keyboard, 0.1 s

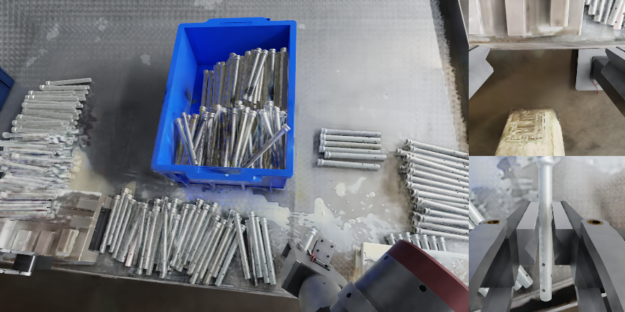R 55 608 44, 2 96 29, 86 14 -50, 10. L -421 503 32, 2 100 2, 99 -1 -14, 82. Camera 650, -11 92 37, 99 12 0

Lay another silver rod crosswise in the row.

R> d1 r2 w1 x10
